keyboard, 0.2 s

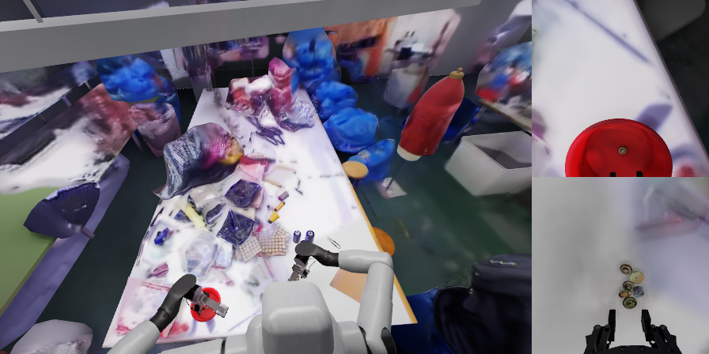R 153 1211 406, 1 100 0, -82 1 57, 31. L -338 1151 248, 0 100 0, -38 0 -93, 25. Camera 1247, -2 72 70, 100 3 0

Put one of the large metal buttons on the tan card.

R> a2 f5 s1
